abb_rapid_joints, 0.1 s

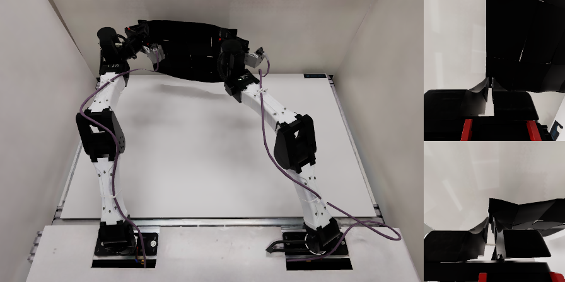R joints 30 139 130 11 39 93, 640 -22 329, 99 -16 4, 6 8 -100, 9. L joints 4 140 130 16 41 80, 698 263 326, 78 -61 10, 2 -13 -99, 9. Camera -126 22 859, 52 1 -85, 0 -100 -1
T_ROB_R: MoveAbsJ [30.5,138.6,130.2,11.1,39.4,93.5], vmax, fine, tool0;
T_ROB_R: g_MoveTo 8.6;
T_ROB_L: MoveAbsJ [3.8,139.7,130.0,16.2,41.4,79.9], vmax, fine, tool0;
T_ROB_L: g_MoveTo 8.7;

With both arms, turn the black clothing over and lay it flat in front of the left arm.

T_ROB_R: MoveAbsJ [30.2,140.0,131.7,10.1,39.4,91.9], vmax, fine, tool0;
T_ROB_R: g_MoveTo 0.0;
T_ROB_L: MoveAbsJ [3.9,139.5,129.9,16.6,40.8,79.9], vmax, fine, tool0;
T_ROB_L: g_MoveTo 0.0;
